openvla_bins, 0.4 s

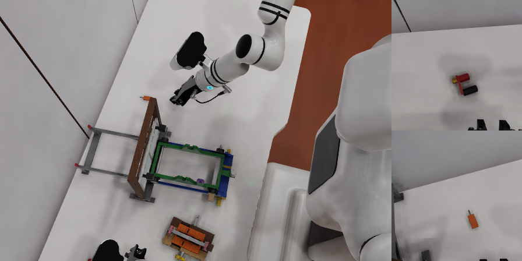R -50 -91 1011, -53 20 83, 45 -76 47, 18. L -151 289 826, -35 17 92, 40 -86 31, 23. Camera 949, 0 -37 -93

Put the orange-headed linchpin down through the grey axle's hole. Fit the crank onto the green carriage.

117 125 132 151 99 116 74 110 134 134 128 97 106 95
